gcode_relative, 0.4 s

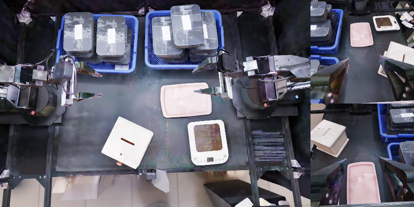R 0 -160 273, 0 87 -50, 100 0 -1, 59. L -4 161 278, -1 -87 -50, -100 1 1, 59. Camera -208 -14 952, 20 -1 -98, -3 -100 1

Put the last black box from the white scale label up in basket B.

T1 G91 G1 X0.0 Y0.0 Z0.0 A0.0 B0.0 C0.0 S59.6
T2 G91 G1 X0.1 Y0.2 Z0.8 A0.0 B0.0 C0.0 S59.5
